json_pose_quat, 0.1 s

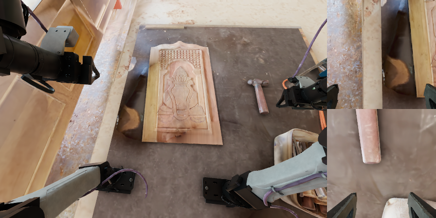R 322 -450 114, 4 3 -100, -6 -100 -3, 54. L 282 274 308, 48 0 -88, -1 -100 -1, 90. Camera 60 0 601, 40 7 -91, 9 -100 -4
{"right": {"position": [0.322, -0.450, 0.114], "rotation": [0.016, -0.999, 0.028, -0.019], "gripper": 0.054}, "left": {"position": [0.282, 0.274, 0.308], "rotation": [0.004, -0.969, 0.007, -0.245], "gripper": 0.090}}

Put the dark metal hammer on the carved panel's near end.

{"right": {"position": [0.368, -0.446, 0.114], "rotation": [-0.001, -0.999, 0.019, -0.043], "gripper": 0.055}}
